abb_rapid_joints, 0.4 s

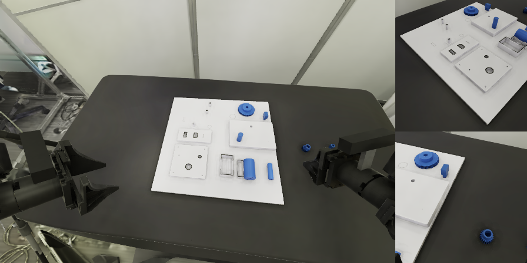R joints -12 90 40 13 -23 -18, 390 -280 59, 80 22 -55, 28 -96 2, 43. L joints 25 75 47 -32 54 55, 297 262 120, 60 -61 -51, -70 -71 2, 74. Camera 191 13 515, 54 8 -84, 8 -100 -4
T_ROB_R: MoveAbsJ [-12.4,90.3,40.0,13.2,-22.8,-18.0], vmax, fine, tool0;
T_ROB_R: g_MoveTo 42.9;
T_ROB_L: MoveAbsJ [25.3,75.5,46.7,-32.3,54.4,54.5], vmax, fine, tool0;
T_ROB_L: g_MoveTo 74.0;

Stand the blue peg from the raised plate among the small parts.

T_ROB_R: MoveAbsJ [0.2,89.6,52.4,-1.2,-11.2,-12.9], vmax, fine, tool0;
T_ROB_R: g_MoveTo 42.5;
